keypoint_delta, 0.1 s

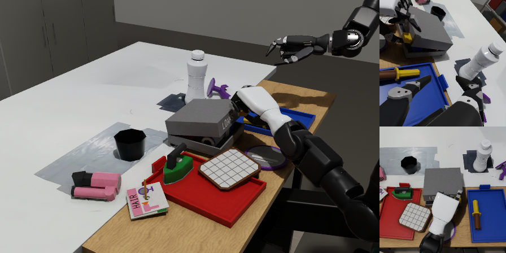R 243 397 1151, -82 48 -32, -53 -41 74, 36, tips 21 67 204, 17 123 203, 3 68 134, -20 76 137, -43 84 138. L 147 478 1008, -37 46 81, -29 -88 37, 51, tips 5 77 186, 9 149 182, 20 97 133, 42 104 129, 65 111 125. Camera 578, 0 48 88, 100 -1 0

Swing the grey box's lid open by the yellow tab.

R500500500502502497498498504t500500500i500500500 L482449508499499499496492506t500500500i500500500
